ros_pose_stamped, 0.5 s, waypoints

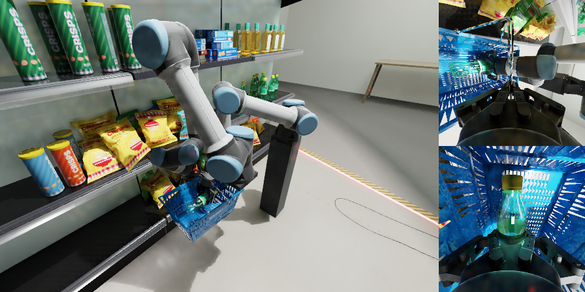R 221 273 342, -2 33 -94, -100 2 2, 55. L 198 302 573, -7 -71 -71, -6 -70 71, 6. Camera -398 804 1207, 58 -63 -51, -74 -68 0
right_pose: {position: {x: 0.2206, y: 0.2726, z: 0.3422}, orientation: {x: -0.688, y: 0.706, z: 0.126, w: 0.112}}
right_gripper: {position: 0.0551}
left_pose: {position: {x: 0.1976, y: 0.3018, z: 0.5730}, orientation: {x: 0.923, y: -0.038, z: -0.020, w: 0.383}}
left_gripper: {position: 0.0060}

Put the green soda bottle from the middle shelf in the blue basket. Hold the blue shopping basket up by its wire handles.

right_pose: {position: {x: 0.2120, y: 0.2747, z: 0.2906}, orientation: {x: -0.671, y: 0.732, z: 0.086, w: 0.085}}
right_gripper: {position: 0.0720}
left_pose: {position: {x: 0.1977, y: 0.3017, z: 0.5731}, orientation: {x: 0.923, y: -0.039, z: -0.019, w: 0.383}}
left_gripper: {position: 0.0003}
